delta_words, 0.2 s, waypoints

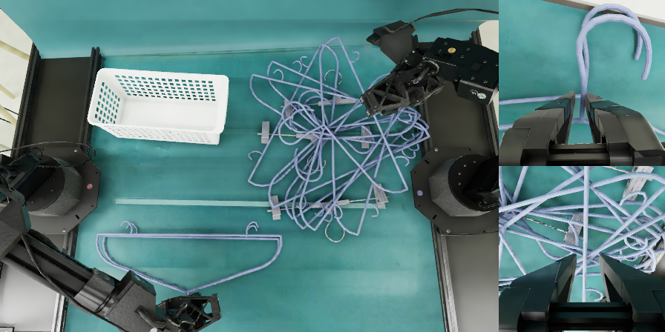R 293 667 307, 2 100 4, 94 -3 33, 17. L -139 747 -112, -1 100 1, -98 -1 -22, 4. Camera 799, -1 97 26, 100 1 0

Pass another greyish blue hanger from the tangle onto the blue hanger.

R right 1 down 6 away 1 cw 1 open 1 L left 3 down 4 near 4 cw 1 close 4
